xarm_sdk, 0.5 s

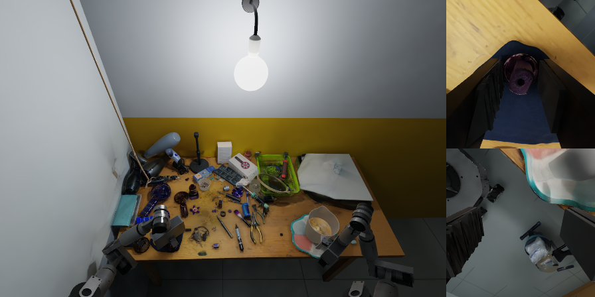R 281 -448 115, 0 1 -100, 66 -75 0, 72. L 351 236 30, -4 -3 -100, -64 76 0, 31. Camera -89 16 1133, 70 -1 -71, 1 -100 2
right.set_servo_cartesian([280.8, -447.9, 114.7, -179.8, -0.5, 41.4])
right.set_gripper_position(849)
left.set_servo_cartesian([350.8, 236.0, 30.4, 179.9, -3.1, -139.9])
left.set_gripper_position(370)

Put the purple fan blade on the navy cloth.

right.set_servo_cartesian([280.7, -447.6, 114.6, -179.8, -0.5, 41.4])
left.set_servo_cartesian([350.5, 236.5, 43.8, 179.9, -3.0, -139.8])
left.set_gripper_position(351)
